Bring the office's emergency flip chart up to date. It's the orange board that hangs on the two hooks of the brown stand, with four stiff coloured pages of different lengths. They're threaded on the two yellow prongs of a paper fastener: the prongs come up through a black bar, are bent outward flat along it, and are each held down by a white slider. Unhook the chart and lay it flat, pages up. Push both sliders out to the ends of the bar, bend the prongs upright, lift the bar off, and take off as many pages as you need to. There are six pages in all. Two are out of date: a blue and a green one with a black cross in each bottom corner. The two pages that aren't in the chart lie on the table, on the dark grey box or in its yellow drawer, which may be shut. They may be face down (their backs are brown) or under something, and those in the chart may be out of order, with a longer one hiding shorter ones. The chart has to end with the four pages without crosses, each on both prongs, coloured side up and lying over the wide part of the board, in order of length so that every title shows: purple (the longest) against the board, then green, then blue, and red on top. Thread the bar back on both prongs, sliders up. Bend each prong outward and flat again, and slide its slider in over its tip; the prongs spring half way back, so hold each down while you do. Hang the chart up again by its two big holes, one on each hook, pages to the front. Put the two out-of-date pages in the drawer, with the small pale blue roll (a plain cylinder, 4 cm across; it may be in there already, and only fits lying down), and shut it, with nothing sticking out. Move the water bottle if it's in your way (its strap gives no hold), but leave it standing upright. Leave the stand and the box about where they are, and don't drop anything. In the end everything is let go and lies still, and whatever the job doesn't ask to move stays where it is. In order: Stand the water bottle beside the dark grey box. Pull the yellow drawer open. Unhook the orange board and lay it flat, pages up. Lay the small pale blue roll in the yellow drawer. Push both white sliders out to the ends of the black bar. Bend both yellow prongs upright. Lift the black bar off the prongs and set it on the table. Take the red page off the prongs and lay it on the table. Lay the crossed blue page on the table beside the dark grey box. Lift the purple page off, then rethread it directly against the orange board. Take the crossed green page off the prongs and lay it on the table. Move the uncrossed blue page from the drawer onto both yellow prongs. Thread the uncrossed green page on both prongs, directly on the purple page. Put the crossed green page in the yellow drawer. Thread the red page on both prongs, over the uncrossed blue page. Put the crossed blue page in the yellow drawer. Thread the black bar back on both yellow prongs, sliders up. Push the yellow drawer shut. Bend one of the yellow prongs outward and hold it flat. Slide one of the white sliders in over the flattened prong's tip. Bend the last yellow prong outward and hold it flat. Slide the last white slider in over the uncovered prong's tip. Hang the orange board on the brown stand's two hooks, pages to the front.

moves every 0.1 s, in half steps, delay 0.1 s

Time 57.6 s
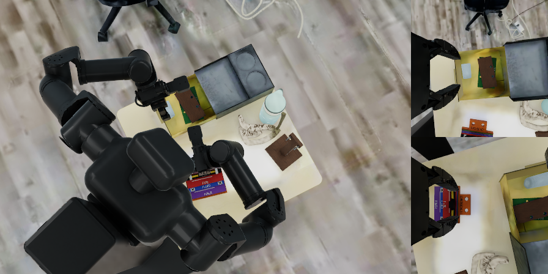C579 R500985317499600500597501524068e546895265 L462973376508600503532500405077e389882375

R508494488 L493496495500510503500
R505494490 L493496495500508503500e502480520
R505496490 L494496497500506503500e505478523
R503496489 L494494500500508503500
R503496489e516488496 L496496496499508501500
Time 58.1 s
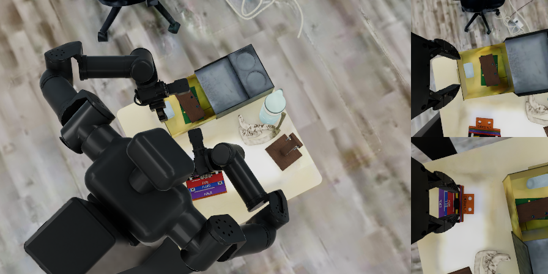C579 R501984315499600500597501524065e548894264 L461972375506600501526500403077e391879378

R503496492e516488499 L496496498500506503500
R507498496
R504500499 Le502490509
Le500490508
hold
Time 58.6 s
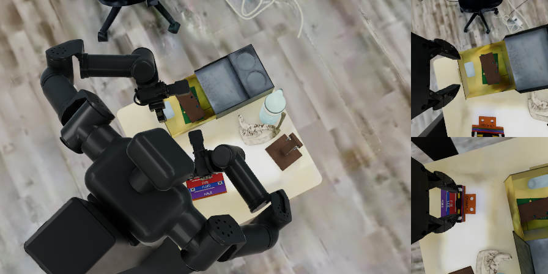C579 R501983314499600500597500524065e550893263 L460972375505600501523500403077e391878379

hold
hold
R500512497
R500522497
R499528496500502500500
R494526497
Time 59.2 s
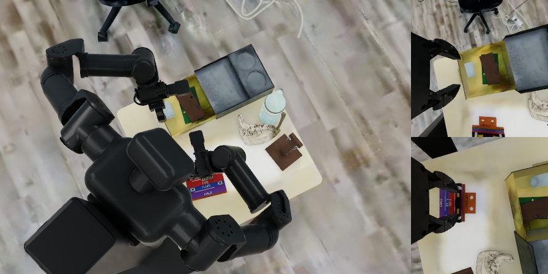C579 R502986314500600501597500524065e550893263 L460972375505600501523500403077e391878380

R494516497
R496504498
R496506501500500500515
R496510501500500500515
R494512500500500500522
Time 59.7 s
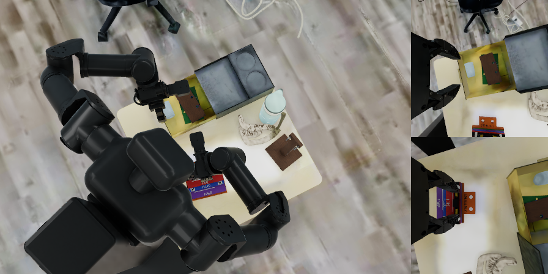C579 R502989314500600501597500523071e549894263 L460972375505600501523500403077e391878380

R496512498500500500515
R496512498499500501518
R497514500499500501512
R499508501500500500508
R497504500
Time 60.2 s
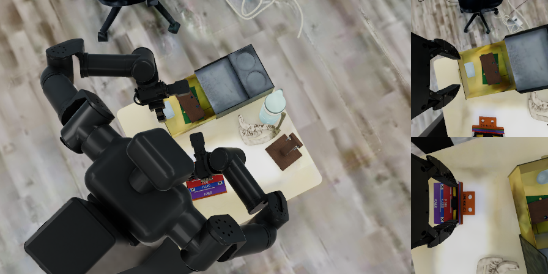C579 R502992313499600500597501523096e548894263 L460972375505600501523500403077e391878380

R497494500499500499508
R499486501499500499508
R507490505500500500507
R518496511
R517498506
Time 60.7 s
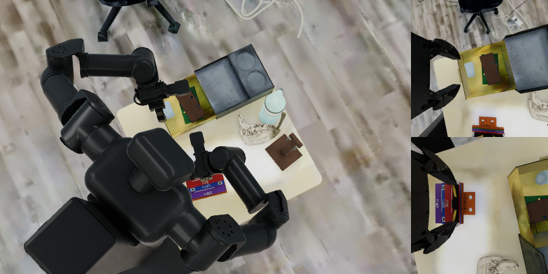C579 R502991314499600500597501523105e548894264 L460972375505600501523500403077e391878380

R508498503
hold
hold
R493500498
R483500496
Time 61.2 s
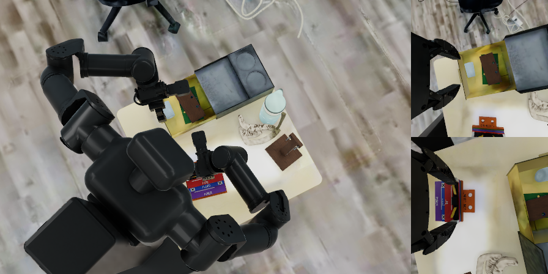C579 R504990314500600500597500523106e549893264 L460972375505600501523500403077e391878380

R472500493
R468500494
R478500496
R489500500
R493500501
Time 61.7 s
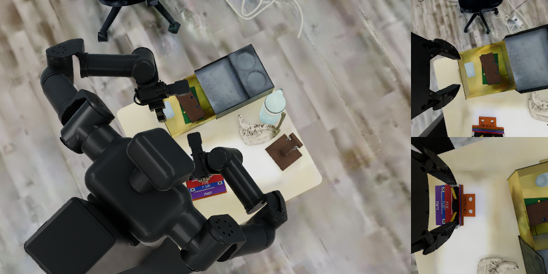C579 R500991313500600500597500523106e547895263 L460972375505600501523500403077e391878380

R494500500
R504500502
R515500505
R515494505501500499488
R508486503501500499488
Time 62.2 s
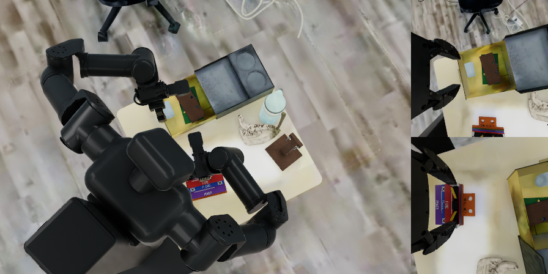C579 R501990313500600500597500523105e548894263 L460972375505600501523500403077e391878380

R499480501500500500479
R501480501500500500484
R503482503500500500476
R503482503501500499482
R503480503501500499466
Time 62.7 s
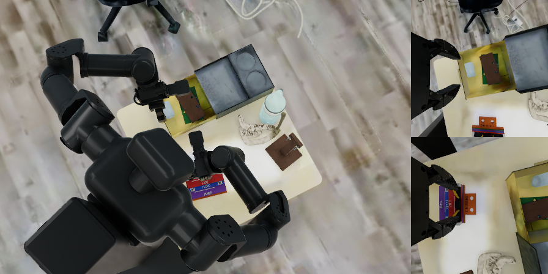C579 R501986313500600500597500523076e549894263 L460972375505600501523500403077e391878380

R501480501500500500474
R503488503500500500477
R503496503500500500488
R500498503500500500494
R499498501501498501495
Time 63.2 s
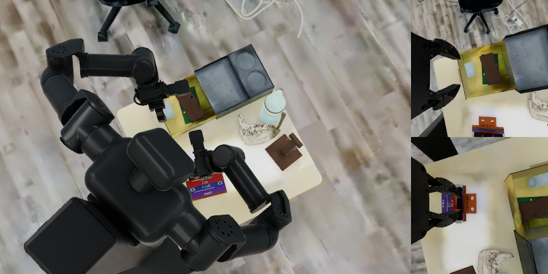C579 R502983313500600500597500522046e550893263 L460972375505600501523500403077e391878380

R499500501501498501494
R499498501500500500504
hold
hold
R498500504
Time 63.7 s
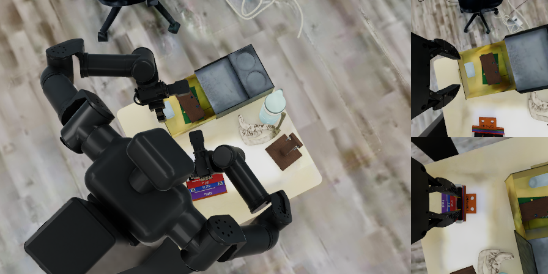C579 R502983313500600500597500523046e550893263 L460972375505600501523500403077e391878380

R498500504
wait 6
R500498500500500500514
R500498500500500500507
hold
hold
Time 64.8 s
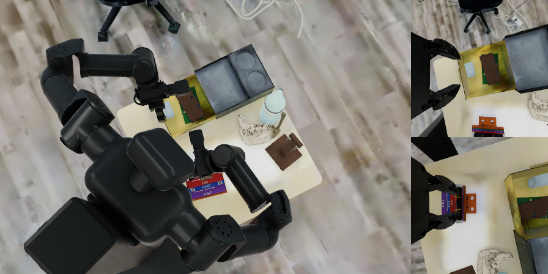C579 R502983314500600500597500523053e550893263 L460972375505600501523500403077e391878380

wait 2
R499478499500504500500
R499456501500506500500
R503454503503518500500
R504460502501528499500
R502464496500532500491
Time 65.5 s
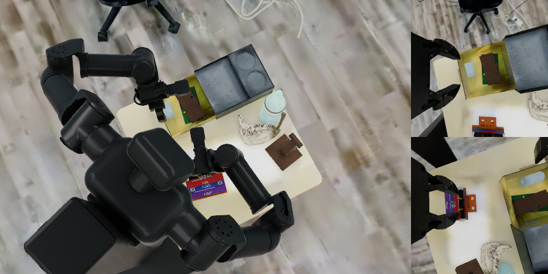C579 R501975314500600501599500514053e552892261 L460972375505600501523500403077e391878380

R500462497500532500491e525482483
R502460496499536501494e529476484
R506458497500536500500
R502464496500534500500
R499468496500534500500
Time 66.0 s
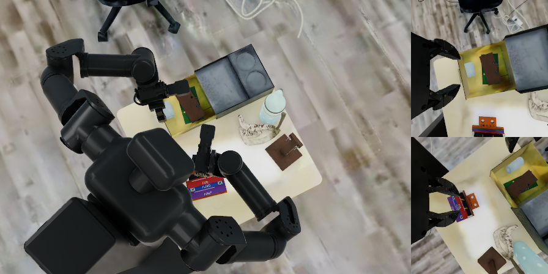C579 R502964314500600501598500482045e556889255 L460972375505600501523500403077e391878380

R499476496500530500491e519482491
R500482494500526500491e523478498
R502488496500526500493
R502492496500528500500
R500498494499530501500e510490496
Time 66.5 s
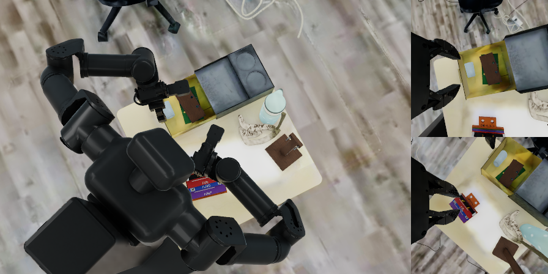C579 R501959314500600501590501455037e559887252 L460972375505600501523500403077e391878380

R500502494497530500500e510490499
R503506497499528499494
R502508496500526500494
R499514493500528500495
R500520494500528500500e501498501
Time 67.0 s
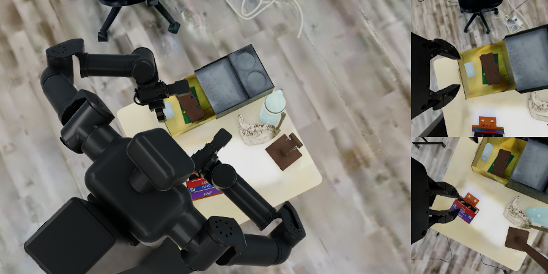C579 R502959314500600501575501433032e559887250 L460972375505600501523500403077e391878380

R496528493499530501500e501498504
R502532496499532499500
R497540497499534501500
R493544493499534501500
R497530494499522501500e493506507
